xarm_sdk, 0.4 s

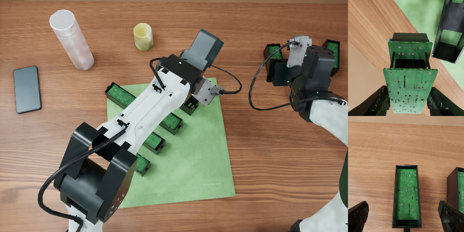R 491 -272 93, 81 3 -59, 4 -100 -1, 75. L 435 18 141, 55 4 -84, -68 60 -42, 34. Camera 45 49 863, 35 -1 -94, -2 -100 1
right.set_servo_cartesian([490.8, -272.2, 93.5, -179.5, -53.8, 1.6])
right.set_gripper_position(676)
left.set_servo_cartesian([434.8, 18.2, 141.3, -153.5, 20.9, -121.4])
left.set_gripper_position(306)

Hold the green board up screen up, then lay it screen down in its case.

right.set_servo_cartesian([490.7, -273.4, 93.4, -179.5, -53.8, 1.5])
right.set_gripper_position(685)
left.set_servo_cartesian([416.4, 17.9, 109.1, -159.8, 22.0, -122.8])
left.set_gripper_position(207)
